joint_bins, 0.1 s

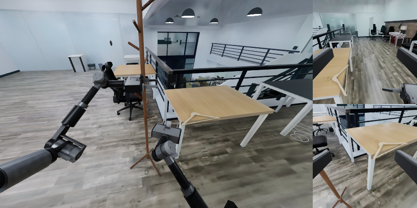R joints 122 -108 -126 -88 -54 76 48, 661 -92 1027, 92 -30 -26, -31 -95 0, 82. L joints -145 -88 117 -75 -96 62 52, 729 12 1283, 8 -100 0, -100 -8 -1, 82. Torso joints 568. Base. Head 0 32. Camera 136 -1 1519, 84 1 -54, 1 -100 0

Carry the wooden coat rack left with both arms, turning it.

128 128 128 128 128 128 128 252 128 128 128 128 128 128 128 255 128 132 129 129 128 128
